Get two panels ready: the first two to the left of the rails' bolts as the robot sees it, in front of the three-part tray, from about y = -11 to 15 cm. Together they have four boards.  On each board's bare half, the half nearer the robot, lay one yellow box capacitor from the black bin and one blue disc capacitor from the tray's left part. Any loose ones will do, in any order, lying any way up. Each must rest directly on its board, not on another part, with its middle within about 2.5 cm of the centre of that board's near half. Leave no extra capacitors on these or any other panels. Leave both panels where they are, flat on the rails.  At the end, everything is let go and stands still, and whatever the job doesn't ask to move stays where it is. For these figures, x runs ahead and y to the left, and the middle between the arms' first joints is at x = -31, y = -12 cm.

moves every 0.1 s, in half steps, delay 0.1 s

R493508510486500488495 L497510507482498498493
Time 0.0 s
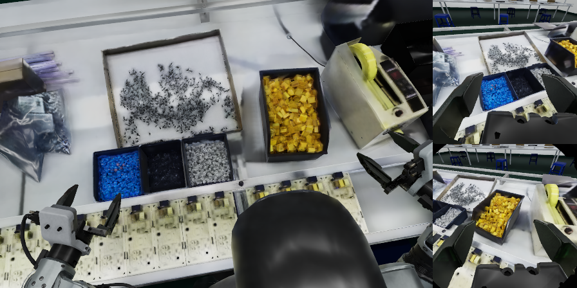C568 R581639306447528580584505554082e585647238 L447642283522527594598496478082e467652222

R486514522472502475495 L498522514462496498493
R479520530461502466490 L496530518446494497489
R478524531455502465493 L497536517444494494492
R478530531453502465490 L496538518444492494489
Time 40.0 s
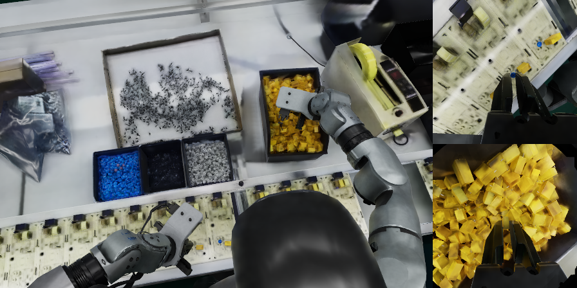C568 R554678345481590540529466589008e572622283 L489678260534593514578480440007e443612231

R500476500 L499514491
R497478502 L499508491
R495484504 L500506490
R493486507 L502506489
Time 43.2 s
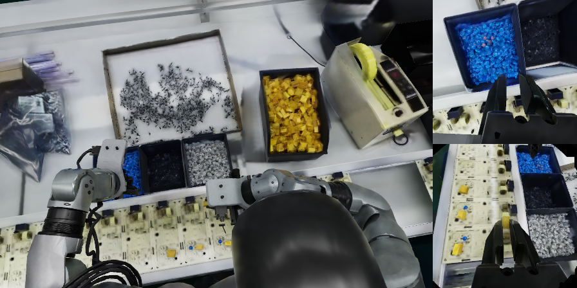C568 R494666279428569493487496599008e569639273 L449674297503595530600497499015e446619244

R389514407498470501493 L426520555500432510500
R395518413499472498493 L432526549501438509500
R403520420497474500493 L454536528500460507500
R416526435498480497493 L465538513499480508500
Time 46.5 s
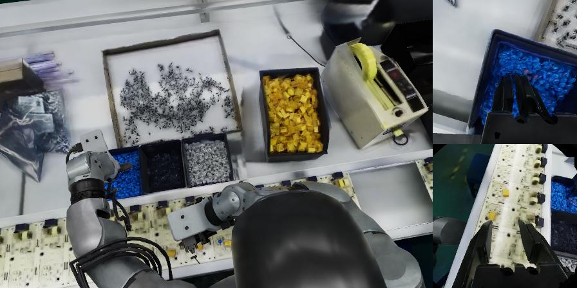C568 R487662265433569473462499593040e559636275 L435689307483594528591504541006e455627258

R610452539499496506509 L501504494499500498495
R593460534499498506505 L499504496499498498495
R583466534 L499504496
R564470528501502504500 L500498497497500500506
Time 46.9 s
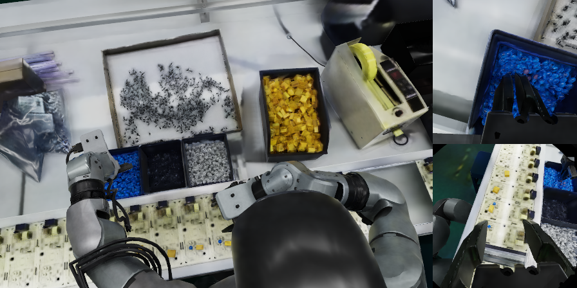C568 R506656272432568472462500592049e577632275 L435689307484594528591503541006e455627258

R553476526 L499490498
R529484516e526496484 L499482498
R513490511 L498476501
R503496510 L499480506
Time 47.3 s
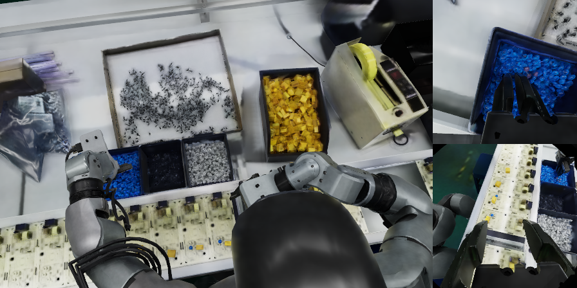C568 R512653274431566471461500592049e585630273 L435688306484595526591504541006e455626258

R505500511 L499486508
R504500509 L499490508
R504500509 L497490507
R503502508 L496490508
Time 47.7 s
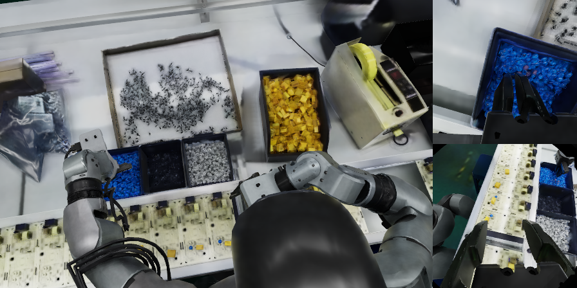C568 R512652274431566472462499592049e584630272 L435687306484595526591504541006e454625258

R504502505 L496490508
R502502503 L496494505
hold
hold
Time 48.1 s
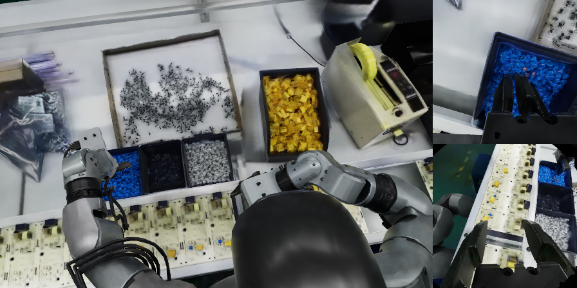C568 R512653275431567473462499593049e585630272 L435686307484595527591504541006e454625258

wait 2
L502480499
L502462496
L520452483498520494500
L534456468493540490500
L546468455491558487500
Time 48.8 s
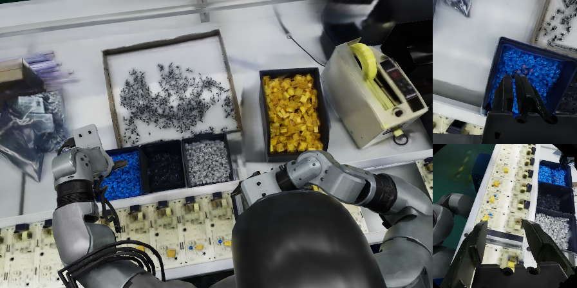C568 R512653275431567473462499593049e585630272 L435678305487595528594503533006e451622254

L553480447487568485500
L547490435485570489500
L547494429485572489500
L554496421487572489500
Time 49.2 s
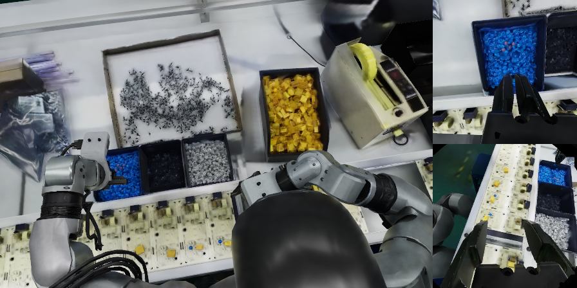C568 R512653275431567473462499593049e585630272 L443674297504597525600496499006e447616248

L558498416487572489500
L574498405489570488500
L582496394492566489500
L585494389495550489500
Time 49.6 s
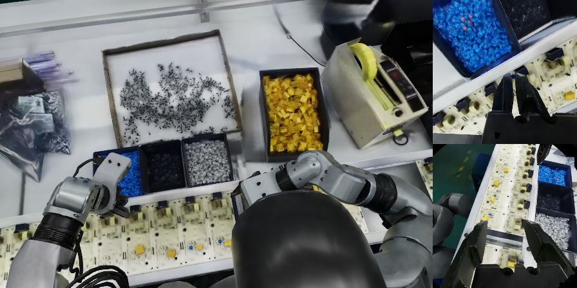C568 R512653275431567473462499593049e585630272 L452673281518598513591489460006e444608238

L595496395496536488500
L587504408499520491500
L578514420500510493500
L558530441498502494500
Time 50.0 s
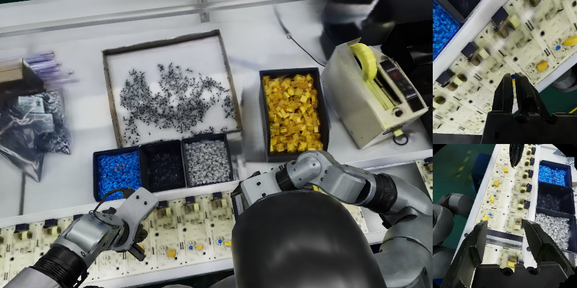C568 R512653275431567473462499593049e585630272 L467672262523597507579485441006e445598229

L542542460
L524542478
L509534486
L500520490
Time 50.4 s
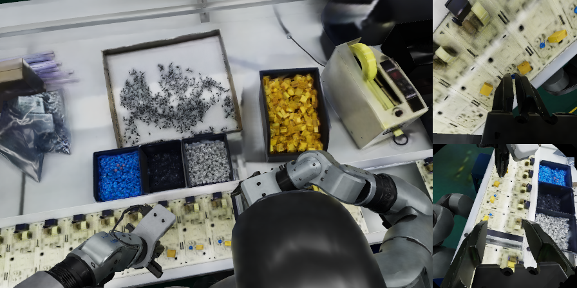C568 R512653275431567473462499593049e585630272 L473678258526596507579483441006e445599229

L494512492
L497508492
L497508492
L499508491
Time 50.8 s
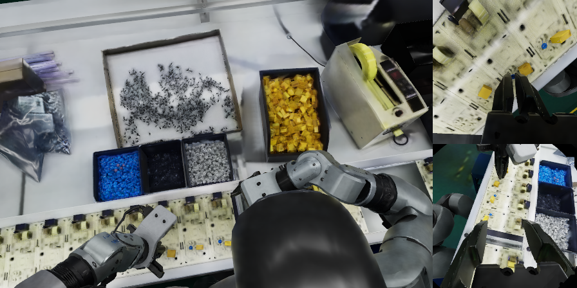C568 R512653275431567473462499593049e585630272 L473679258526596507579483442006e445601230

L497506490
L497504492
L498502497
hold
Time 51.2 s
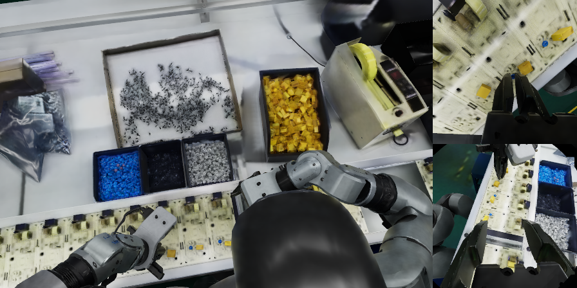C568 R512653275431567473462499593049e585630272 L473680257525597506580483442006e445601230

hold
hold
hold
L502500499500502500514
